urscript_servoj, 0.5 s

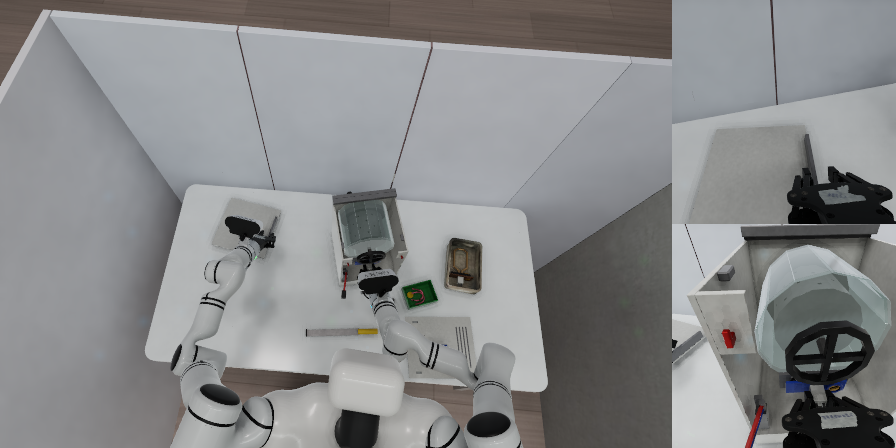R joints 35 112 -147 -95 -13 66 75, 424 -45 108, 74 17 -65, 24 -97 1, 18. L joints -25 -106 -91 -65 -37 46 188, 514 286 72, 63 -10 -77, -17 -99 0, 28. Camera 34 44 1269, 41 2 -91, 9 -100 2
servoj([0.6063, 1.9475, -2.5677, -1.6571, -0.2265, 1.1474, 1.3111]) # right
rq_move(181) # right
servoj([-0.4438, -1.8467, -1.5804, -1.1418, -0.6378, 0.7951, 3.2876]) # left
rq_move(142) # left

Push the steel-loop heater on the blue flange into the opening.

servoj([0.6316, 1.9476, -2.5574, -1.6243, -0.2106, 1.1294, 1.3124]) # right
rq_move(255) # right
rq_move(146) # left
